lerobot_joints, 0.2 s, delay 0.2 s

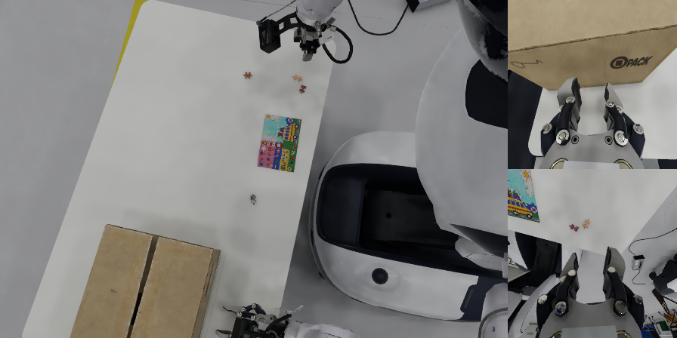R joints -37 -16 27 -116 -16 26 64, 265 -326 122, -1 2 -100, 24 -97 -2, 43. L joints 88 -26 -54 -104 36 31 23, 351 340 113, 92 -5 -38, -10 -99 -11, 41. Camera 310 204 968, 4 -23 -97, -99 -16 0
{"right_j1.pos": -36.7, "right_j2.pos": -16.1, "right_j3.pos": 27.1, "right_j4.pos": -115.6, "right_j5.pos": -15.8, "right_j6.pos": 26.3, "right_j7.pos": 64.0, "right_grip.pos": 41, "left_j1.pos": 88.3, "left_j2.pos": -26.2, "left_j3.pos": -53.7, "left_j4.pos": -104.1, "left_j5.pos": 36.0, "left_j6.pos": 30.5, "left_j7.pos": 23.3, "left_grip.pos": 38}

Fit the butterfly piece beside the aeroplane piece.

{"done": true}
